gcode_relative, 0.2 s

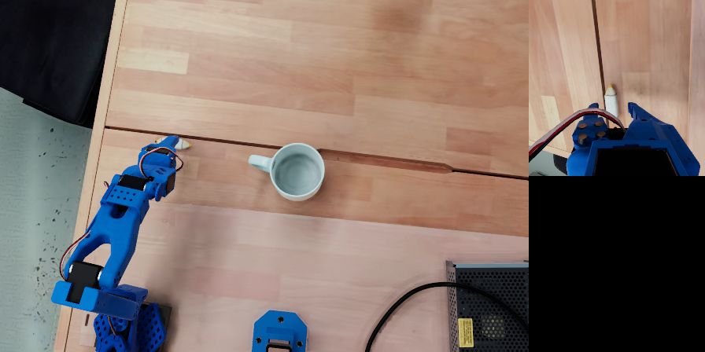R 253 -4 41, 39 -1 -92, -92 2 -39, 34. Camera 168 -233 853, 10 10 -99, 20 -98 -8

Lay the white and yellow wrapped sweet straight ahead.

G91 G1 X0.0 Y-0.3 Z0.6 A0.0 B-0.4 C-0.1 S36.2
